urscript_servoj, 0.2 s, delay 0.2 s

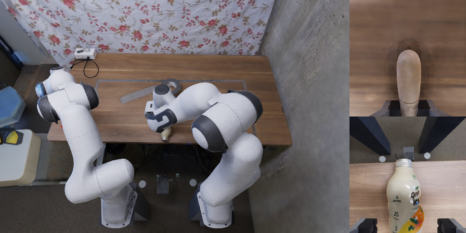R joints 30 8 5 -144 -2 152 -96, 381 26 135, 1 0 -100, 4 100 0, 58. L joints 22 52 13 -87 3 118 75, 507 620 21, -40 0 -92, 0 -100 -1, 14. Camera -185 -22 1163, 50 -1 -87, 0 -100 1
servoj([0.5306, 0.1402, 0.0873, -2.5088, -0.0265, 2.6536, -1.6701]) # right
rq_move(64) # right
servoj([0.3913, 0.9075, 0.2213, -1.5228, 0.0483, 2.0666, 1.3117]) # left
rq_move(209) # left

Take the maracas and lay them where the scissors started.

servoj([0.5297, 0.1412, 0.0881, -2.5081, -0.0267, 2.6540, -1.6699]) # right
rq_move(65) # right
servoj([0.3965, 0.9130, 0.2151, -1.5197, 0.0478, 2.0721, 1.3113]) # left
rq_move(255) # left
